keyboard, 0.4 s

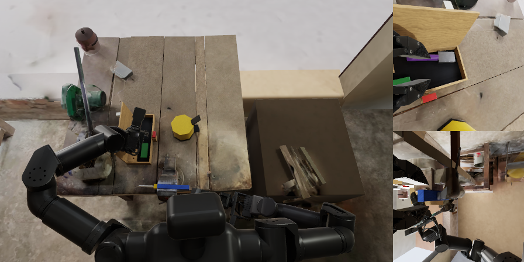R -16 1116 200, -96 1 28, 0 -100 1, 43. L -284 1129 499, -8 85 52, 96 21 -20, 42. Camera 1265, 0 91 41, 100 0 0

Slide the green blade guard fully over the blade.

L> d8 f20 s20 i5 e3 l12 x1
